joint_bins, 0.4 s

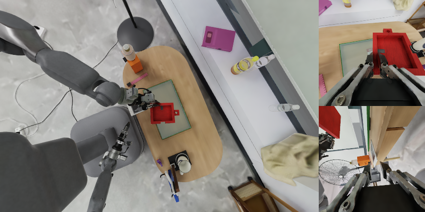R joints -72 70 -38 57 109 18 -49, 177 68 23, 68 71 -19, -12 -15 -98, 29. L joints 47 -40 28 -113 -67 20 -33, 427 105 180, 62 -33 -72, -32 -94 16, 14. Camera 411 54 841, 2 6 -100, 93 -37 0

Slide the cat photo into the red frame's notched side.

131 136 128 117 129 124 123 88 128 128 128 128 128 128 128 0
